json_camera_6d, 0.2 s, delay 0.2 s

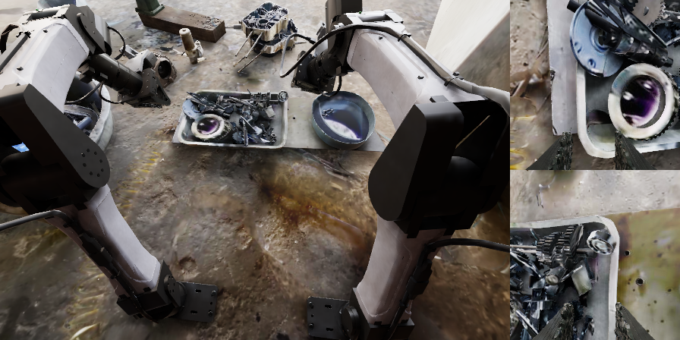R 118 -231 562, -29 -7 95, 93 21 30, 29. L -252 -184 566, 35 14 93, 94 -9 -34, 30. Camera 557, -5 -47 -88
{"right": {"position": [0.118, -0.231, 0.562], "rotation": [0.223, -0.975, -0.003, 0.929, 0.212, 0.302], "gripper": 0.029}, "left": {"position": [-0.252, -0.184, 0.566], "rotation": [-0.036, -0.986, 0.161, 0.936, -0.090, -0.341], "gripper": 0.030}}

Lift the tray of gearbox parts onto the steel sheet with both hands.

{"right": {"position": [0.119, -0.220, 0.570], "rotation": [0.232, -0.972, 0.037, 0.929, 0.233, 0.288], "gripper": 0.030}, "left": {"position": [-0.253, -0.183, 0.567], "rotation": [-0.038, -0.984, 0.171, 0.939, -0.094, -0.331], "gripper": 0.030}}
